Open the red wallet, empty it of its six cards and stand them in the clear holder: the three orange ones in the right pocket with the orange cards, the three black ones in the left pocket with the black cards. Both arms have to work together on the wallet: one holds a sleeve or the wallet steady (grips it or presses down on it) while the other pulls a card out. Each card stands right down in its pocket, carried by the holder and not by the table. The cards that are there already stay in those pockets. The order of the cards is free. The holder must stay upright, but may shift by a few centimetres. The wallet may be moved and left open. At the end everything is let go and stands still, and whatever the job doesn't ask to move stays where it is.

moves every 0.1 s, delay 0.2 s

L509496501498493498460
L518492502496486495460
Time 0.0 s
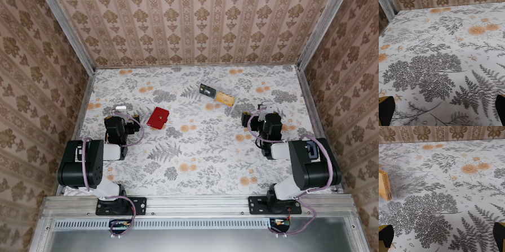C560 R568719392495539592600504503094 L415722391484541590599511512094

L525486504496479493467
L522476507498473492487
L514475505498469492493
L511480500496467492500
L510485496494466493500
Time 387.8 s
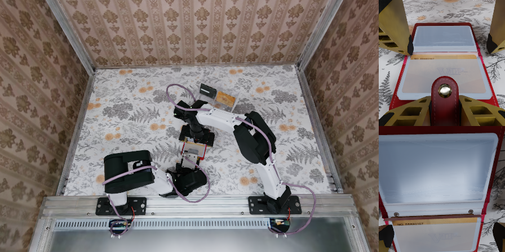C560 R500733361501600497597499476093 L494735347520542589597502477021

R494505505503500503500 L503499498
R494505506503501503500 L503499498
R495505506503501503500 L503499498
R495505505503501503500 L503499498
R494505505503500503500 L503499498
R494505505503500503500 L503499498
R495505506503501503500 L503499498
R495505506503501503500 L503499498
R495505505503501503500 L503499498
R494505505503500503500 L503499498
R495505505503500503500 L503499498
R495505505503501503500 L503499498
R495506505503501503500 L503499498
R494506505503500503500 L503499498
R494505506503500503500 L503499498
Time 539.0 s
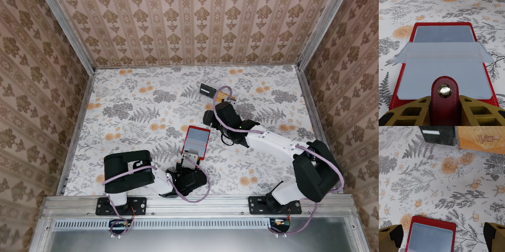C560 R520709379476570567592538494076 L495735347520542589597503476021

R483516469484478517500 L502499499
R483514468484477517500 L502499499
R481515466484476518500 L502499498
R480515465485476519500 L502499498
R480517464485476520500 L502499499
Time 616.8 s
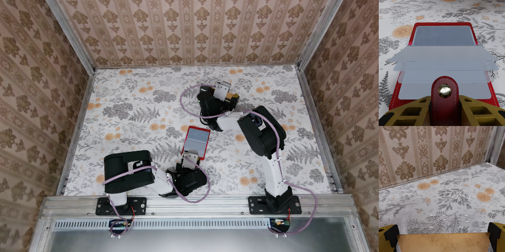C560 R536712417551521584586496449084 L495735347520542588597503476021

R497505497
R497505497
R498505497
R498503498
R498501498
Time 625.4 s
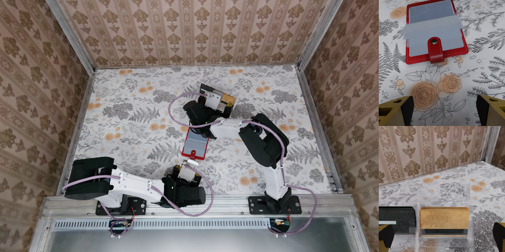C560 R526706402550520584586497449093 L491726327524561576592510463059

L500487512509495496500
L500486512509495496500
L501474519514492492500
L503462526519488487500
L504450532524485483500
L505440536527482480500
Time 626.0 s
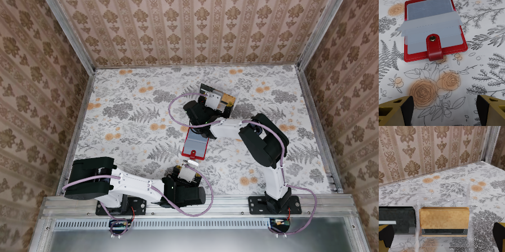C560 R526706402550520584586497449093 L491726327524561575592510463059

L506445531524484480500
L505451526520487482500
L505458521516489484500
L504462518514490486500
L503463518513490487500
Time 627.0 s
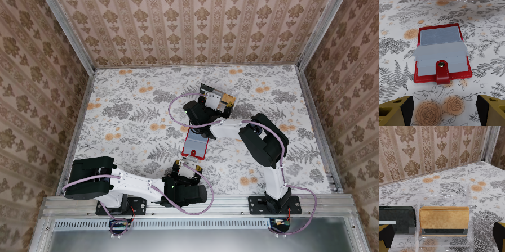C560 R526706402551520584586497449093 L492720332522549584595508470059

L502465517513491488500
L502465516512491488500
L502465516512491488500
L502466516512491488500
L502466517512491488500
L502466516512491488500
L502466516512491488500
L502466516512491488500
L500500500500500500500
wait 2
L498494505504498499500
L498492507505497499500
L498492506506497498500
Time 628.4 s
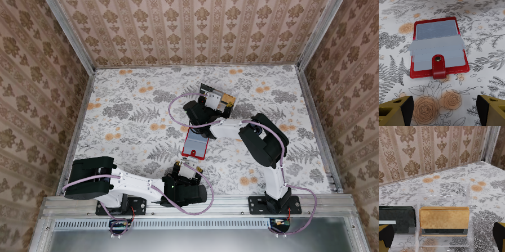C560 R526706402551520584586497449093 L492722331523552582595507468059

L498492506505497498500
L498484509508495496500
L498476513511493494500
L498469516513491491500
L498462518516490489500
L499464516514491489500
L500468514512492490500
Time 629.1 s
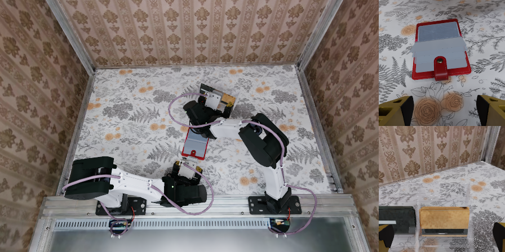C560 R526706402550520584586497449093 L492721331522550583595508470059

L501472512510493491500
L502475511509493491500
L502476511509493491500
L502476511509494491500
L501477510508494492500
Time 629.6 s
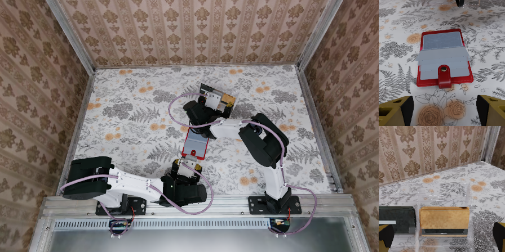C560 R526706402550520584586497449093 L492718333522546586596507472059

L502477510508494492500
L501478510508494492500
L501478510508494492500
L501478510508494492500
L501478510508494492500
L501478510508494492500
L501479509507494492500
L502483507506496494500
L500489504504497496500
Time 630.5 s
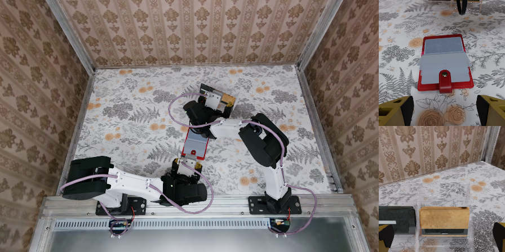C560 R526706402550520584586497449093 L492716334521543588596505474059

L499494503503498498500
L499495502503498499500
L499496502502498499500
L499496502502498499500
L499497502
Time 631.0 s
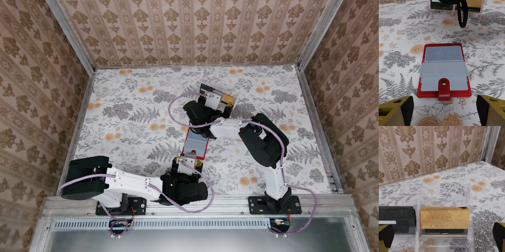C560 R526706402550520584586497449093 L492713335521540589597503476059

L498497502
L498497502
L498498502
L498497502
L498498502
L498498502
L498497502
L498497502
L498497502
L498498502
L498498502
L498498501
L499498501
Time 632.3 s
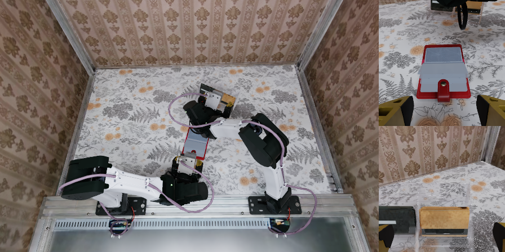C560 R526706402550520584586497449093 L492713335521540589597502477059

L499498501
L499499501
L498499501
L498500501
L498500501
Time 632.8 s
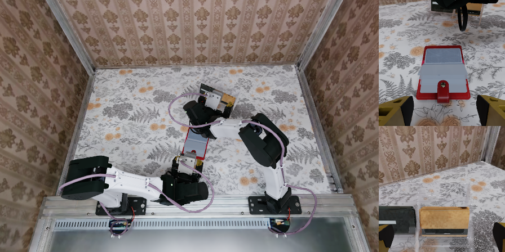C560 R526706402550520584586497449093 L493712335521539590597501477059

L498500501
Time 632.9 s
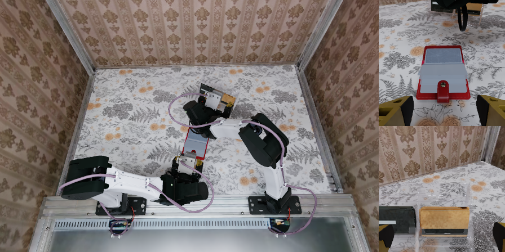C560 R526706402550520584586497449093 L493712335521539590597501477059

done
